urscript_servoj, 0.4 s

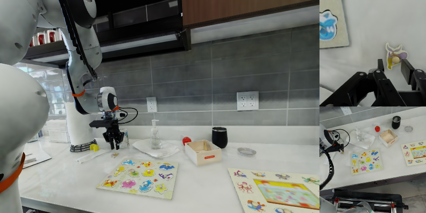R joints 22 25 6 -122 -7 146 26, 505 265 52, 0 -4 -100, -13 99 -4, 29. Camera -8 -313 352, 88 46 -11, 46 -89 -7
servoj([0.3852, 0.4366, 0.1025, -2.1259, -0.1287, 2.5417, 0.4490])
rq_move(166)

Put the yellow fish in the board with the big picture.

servoj([0.3762, 0.4981, 0.1204, -2.1042, -0.1094, 2.5977, 0.4373])
